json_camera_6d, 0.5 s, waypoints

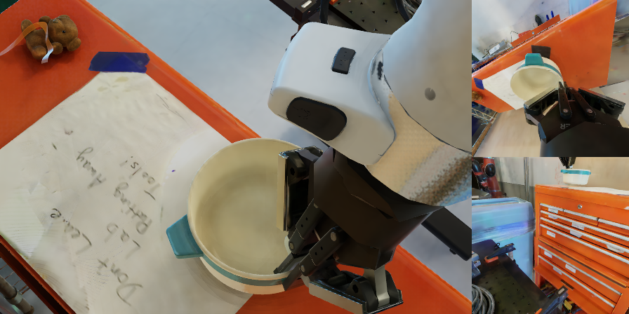R 47 89 491, -30 56 77, 39 81 -44, 7. Camera 874, 0 -47 -88
{"arm": {"position": [0.047, 0.089, 0.491], "rotation": [0.868, -0.168, 0.467, 0.392, 0.809, -0.439], "gripper": 0.007}}

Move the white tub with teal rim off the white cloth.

{"arm": {"position": [0.051, 0.109, 0.493], "rotation": [0.890, -0.115, 0.442, 0.329, 0.832, -0.446], "gripper": 0.000}}
